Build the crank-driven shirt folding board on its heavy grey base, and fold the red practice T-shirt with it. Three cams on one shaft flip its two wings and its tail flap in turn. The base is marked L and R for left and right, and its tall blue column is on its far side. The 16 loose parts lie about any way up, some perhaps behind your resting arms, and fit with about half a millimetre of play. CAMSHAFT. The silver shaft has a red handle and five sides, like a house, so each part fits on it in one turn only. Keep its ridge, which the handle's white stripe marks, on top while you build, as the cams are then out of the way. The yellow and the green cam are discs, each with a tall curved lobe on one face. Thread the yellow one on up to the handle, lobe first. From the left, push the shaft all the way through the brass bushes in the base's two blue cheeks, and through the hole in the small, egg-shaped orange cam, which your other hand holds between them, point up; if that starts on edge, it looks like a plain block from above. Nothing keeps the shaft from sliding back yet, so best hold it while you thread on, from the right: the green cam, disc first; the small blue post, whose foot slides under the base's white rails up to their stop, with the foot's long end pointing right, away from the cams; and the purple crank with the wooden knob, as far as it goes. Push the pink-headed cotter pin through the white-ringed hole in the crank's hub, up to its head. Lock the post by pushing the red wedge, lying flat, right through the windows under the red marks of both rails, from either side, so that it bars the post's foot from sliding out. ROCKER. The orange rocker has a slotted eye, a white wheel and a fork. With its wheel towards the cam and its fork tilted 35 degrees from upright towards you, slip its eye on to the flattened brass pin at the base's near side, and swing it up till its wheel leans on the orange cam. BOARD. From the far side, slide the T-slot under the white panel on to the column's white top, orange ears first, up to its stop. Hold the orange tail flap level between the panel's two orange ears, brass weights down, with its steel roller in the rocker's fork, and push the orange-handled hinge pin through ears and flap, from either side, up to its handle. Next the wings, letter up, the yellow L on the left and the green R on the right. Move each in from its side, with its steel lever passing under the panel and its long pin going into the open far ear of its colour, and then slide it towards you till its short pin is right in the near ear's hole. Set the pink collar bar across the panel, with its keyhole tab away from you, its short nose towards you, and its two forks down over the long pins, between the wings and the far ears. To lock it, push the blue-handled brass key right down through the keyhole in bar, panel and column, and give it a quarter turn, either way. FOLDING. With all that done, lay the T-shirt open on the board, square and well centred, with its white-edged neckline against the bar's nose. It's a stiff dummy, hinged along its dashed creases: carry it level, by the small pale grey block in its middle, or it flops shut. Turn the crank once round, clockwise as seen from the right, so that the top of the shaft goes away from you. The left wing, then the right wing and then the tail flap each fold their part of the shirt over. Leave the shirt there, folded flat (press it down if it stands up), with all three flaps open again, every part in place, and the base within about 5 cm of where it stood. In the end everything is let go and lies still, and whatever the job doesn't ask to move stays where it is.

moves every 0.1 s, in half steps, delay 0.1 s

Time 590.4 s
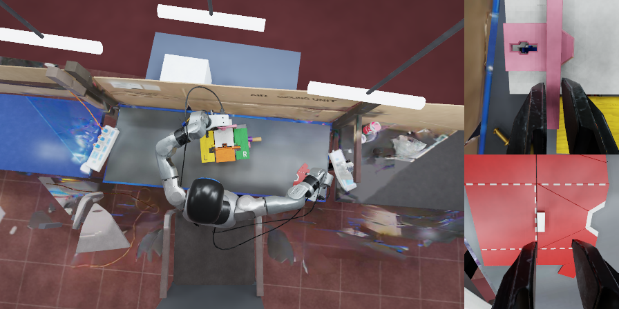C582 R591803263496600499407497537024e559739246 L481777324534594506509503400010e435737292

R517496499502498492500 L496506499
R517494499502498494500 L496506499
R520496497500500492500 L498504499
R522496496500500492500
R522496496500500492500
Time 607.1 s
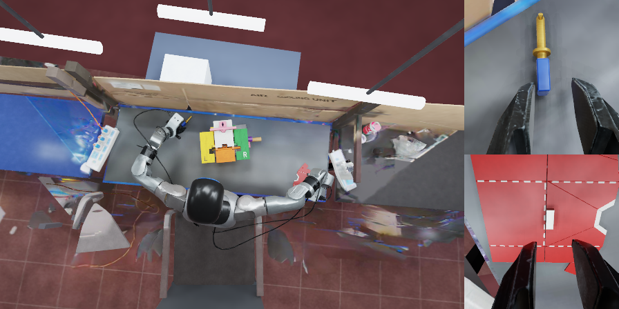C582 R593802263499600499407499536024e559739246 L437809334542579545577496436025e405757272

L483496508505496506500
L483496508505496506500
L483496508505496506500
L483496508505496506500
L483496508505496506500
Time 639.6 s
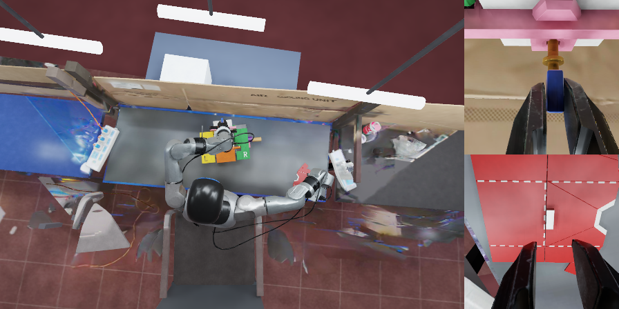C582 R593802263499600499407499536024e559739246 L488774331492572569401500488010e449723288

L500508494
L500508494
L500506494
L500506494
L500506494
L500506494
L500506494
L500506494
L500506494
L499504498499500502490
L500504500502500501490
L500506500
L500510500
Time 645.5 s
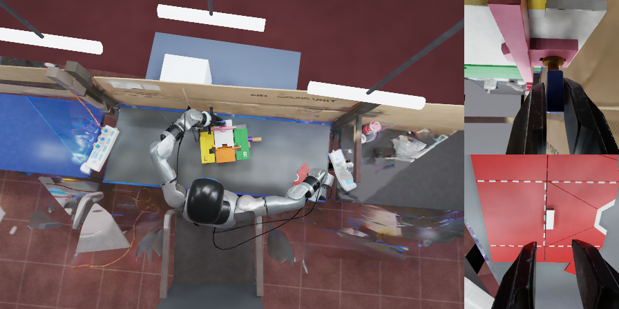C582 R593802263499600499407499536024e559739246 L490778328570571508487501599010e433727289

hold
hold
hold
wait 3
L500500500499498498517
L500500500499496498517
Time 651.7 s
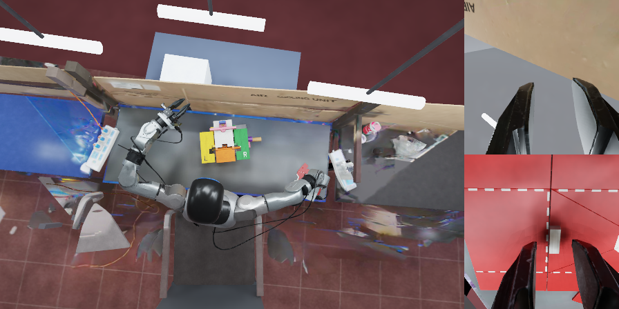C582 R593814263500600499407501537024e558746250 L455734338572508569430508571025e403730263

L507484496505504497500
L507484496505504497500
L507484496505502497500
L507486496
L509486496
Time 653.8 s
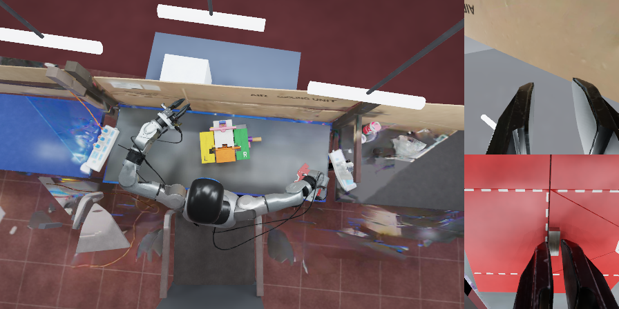C582 R593814263502600501407501538007e558745249 L455735338571508569430508571025e403730263

R496502501 L510482495506504495500
R496502501 L508484494505504497500
R498502501 L507484496505502497500
R496502501 L507484496
L507484496
R496502501 L508484494503504497500
R498502501 L508484494503504497500
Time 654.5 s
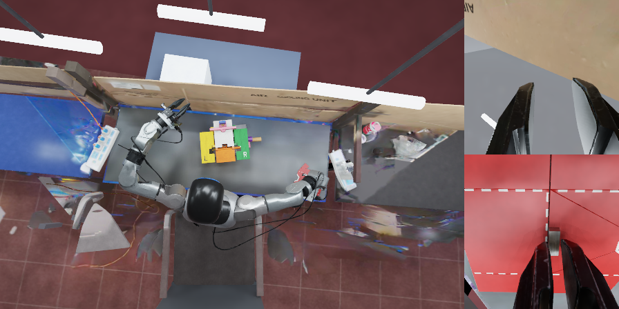C582 R593814263502600501407501537007e558745249 L455734338571508570430508571025e403730263

L507484496505504497500
L507482496506502495500
L507482496506502495500
L507484496505502497500
L507484496505502497500
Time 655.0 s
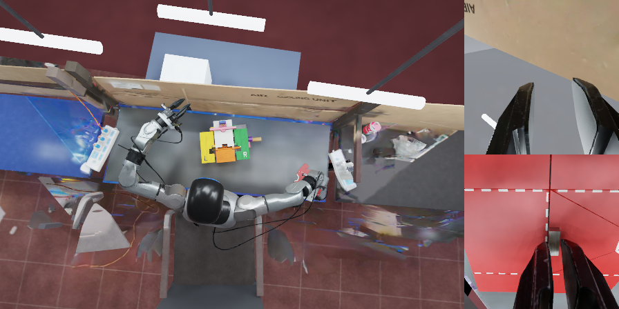C582 R593814263502600501407502538007e559744249 L455734338572508569430508571025e403730263

L507484496505502497500
L507484496505504497500
R498478499 L507484496505504497500
R501456498501500498493 L507484496506502495500
R484448504510510507493 L507484496505502497500
R473452499517522513493 L509484496503502497500
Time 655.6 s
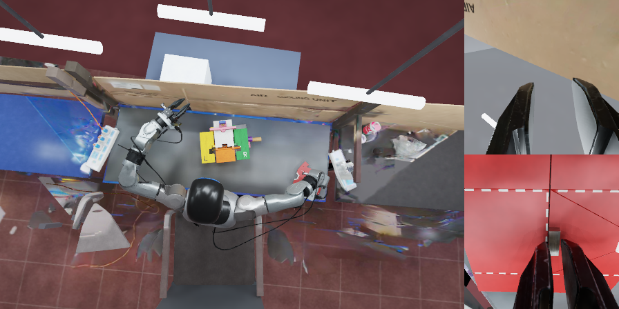C582 R592808263500600505409498540007e558739245 L455734338572508569430508571025e403730263

R441444516515532515493 L507486496
R411432541509536511493 L507484496505502497500
R390428541502534509493 L507482496506504495500
R380430534497530512493 L507482496506504495500
R388440534499520512493 L507482496506502495500
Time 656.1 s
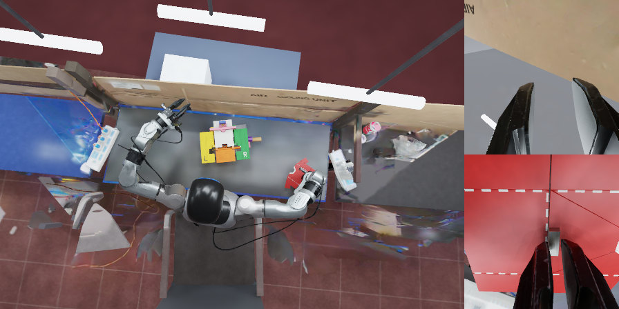C582 R579795268501600508421496562007e558731238 L455734338572508569430508571025e403730263

R395448540503512511493 L507484496
R408454538506510508493 L507484496
R438466528507508506493 L507484496505504497500
R435470529505502506493 L507484496505504497500
R430472534505496504493 L507484496
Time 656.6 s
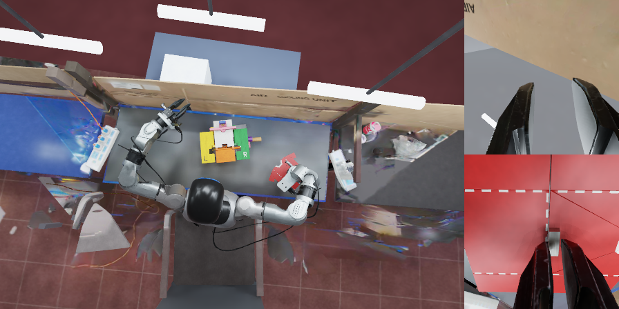C582 R563788273498600506427494568007e557729233 L455734338572508569430508571025e403730263

R413468542507494506493 L507484496
R437476530505496504493 L509484496
R438474528505494504493 L507484496
R431472530506490502493 L507484496
R413466535506486502493 L507486496
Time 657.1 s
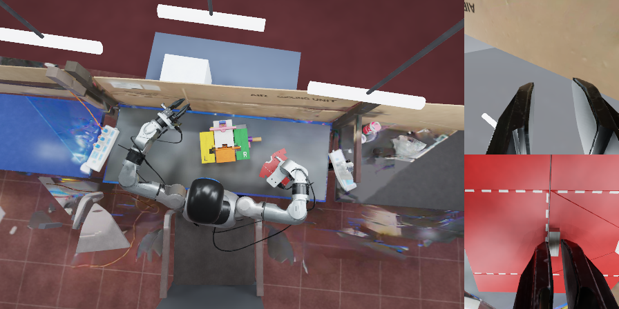C582 R549784279497600507425493565007e557728234 L455734338572508569430508571025e403730263

R436474525506490502493 L507484496
R446468520506506502493 L507484496
R448460522506520500493 L507484496
R427458529506524502493 L507484496
R420464531504526501493 L507484496
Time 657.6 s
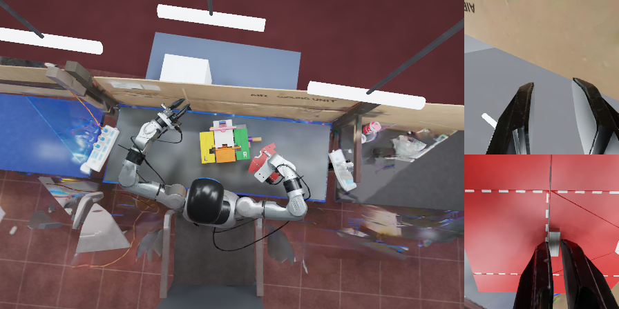C582 R536779284498600509428492569007e556728240 L455734338572507569431508571025e403730263

R418468531503526503493 L507488498
R423472530498530501493 L505492497
R425476528492536500493 L504496499
R432480526484540497493
R441482523480542496493
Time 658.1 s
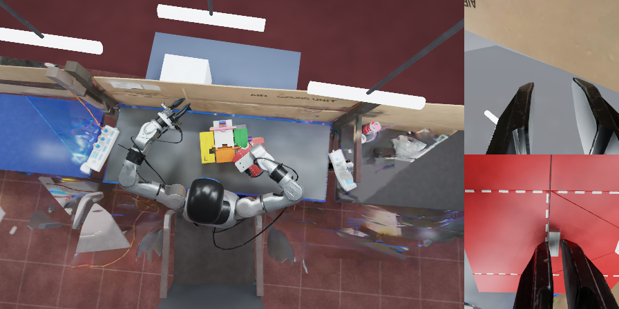C582 R519775290502600502445499583007e551726255 L456733338572506569431507572025e403730263

R440482527484544499493
R435482529487546502493
R430486534495546503493
R427488535501542504493
R434488535507534504493
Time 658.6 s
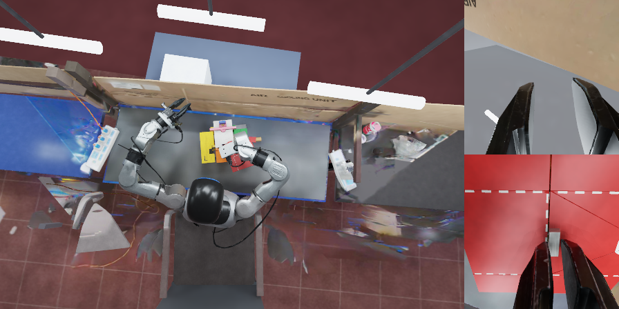C582 R505775296503599490473511596007e539724271 L456732338573506569431507572025e404730263

R441490533511524505493e445482524
R450490529513516504493e454480514
R458494523512510503493
R466496517508508502493
R470492518510506503493
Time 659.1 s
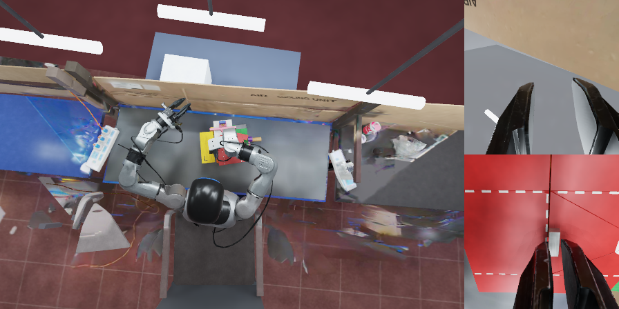C582 R496777300502600493486507599007e528723277 L456732338573506569431507572025e404730263

R473488515510504503493
R475486514510502503493
R476486512509502505493
R474486511509500505493
R474486511509500505493
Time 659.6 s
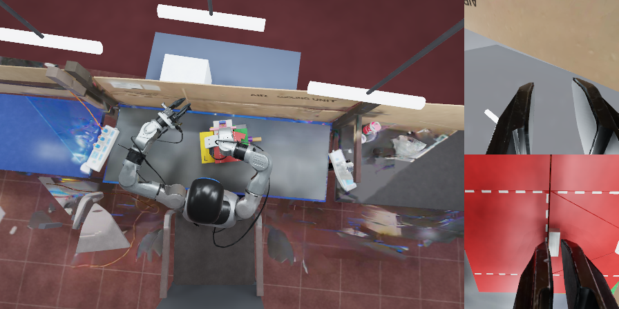C582 R493778302503600496490504599007e524724278 L456732338573506568431507572025e404730263

R476486510507500504493
R483484510507500506493
R486484506507498506493
R486484504505498506493
R489484503505498504493
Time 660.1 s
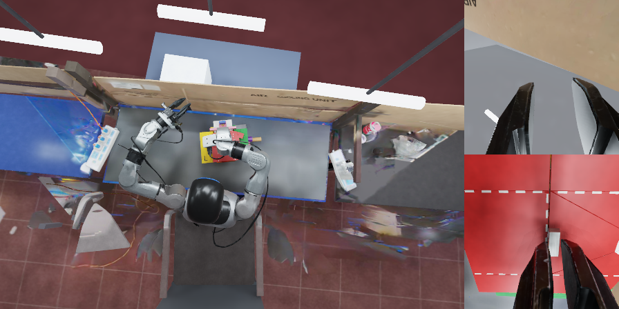C582 R491778303503600497491503600007e523724279 L456732338573506568431507572025e404730263

R489484503505498504493
R489484503505496504493
R489484503505496506493
R489484503505496506493
R489484503505496506493
R489484503505496504493
R489484503505496504493
R489484503505496504493
R489484503505496504493
R489484503505496506493
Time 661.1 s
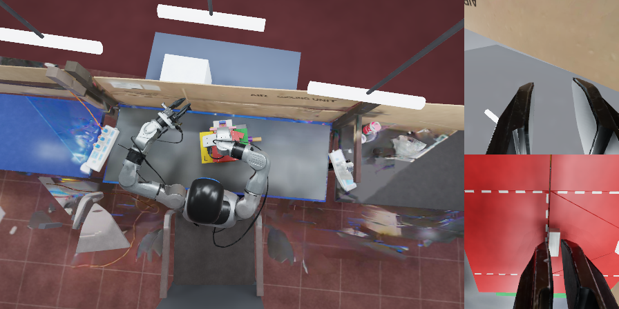C582 R491778303503600498491502600007e523724279 L456732338573506568431507572025e404730263

R489488501503498505493
R494494500
R496494501
R496496501
R496496501
R496496501
R496496501
R496494501
R496496501
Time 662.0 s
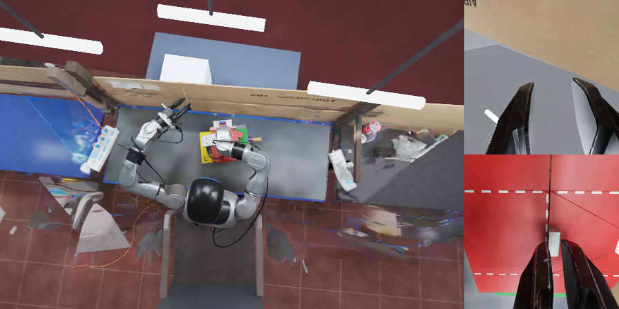C582 R490777304501600499490501600007e523723279 L456732338573506568431507572025e404730263

R498496501
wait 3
R499496502
R499496504502498501493
R499500504
hold
R501504504
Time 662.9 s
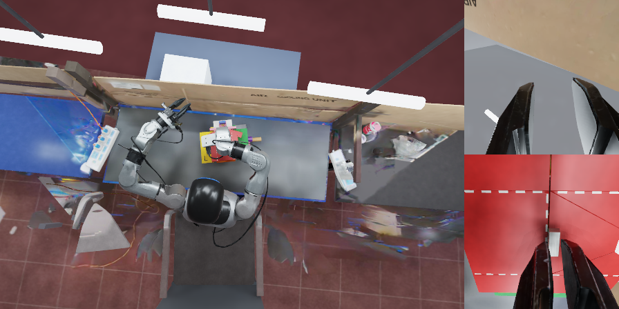C582 R490776304501600499490501599007e523723279 L456732338573506568431507572025e404730263

R501504504
R501506502502502501493
R501508502
R502510501
R501510498
R501512498
